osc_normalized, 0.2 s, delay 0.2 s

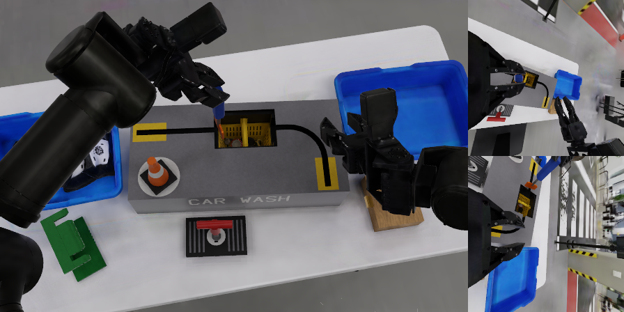R 514 -199 239, 74 5 -67, 7 -100 0, 42. L 581 27 312, 10 -54 -84, -98 -19 0, 24. Camera 139 71 1118, 36 -6 -93, -16 -99 0

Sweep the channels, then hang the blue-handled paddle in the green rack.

[0.039, 0.156, -0.069, -0.001, 0.008, -0.041, 0.18, -0.088, 0.123, 0.113, -0.009, -0.007, 0.113, 1.00]
